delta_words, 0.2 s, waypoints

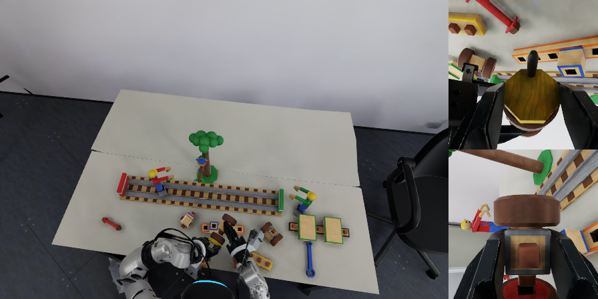R 26 953 239, -40 25 88, 33 94 -12, 31. L -22 960 182, 51 79 34, -80 28 53, 43. Camera 1073, 1 87 49, 100 -1 0

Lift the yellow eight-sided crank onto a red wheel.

R right 0 tipaway 0 close 31 L left 1 up 1 away 2 tipaway 1 close 43
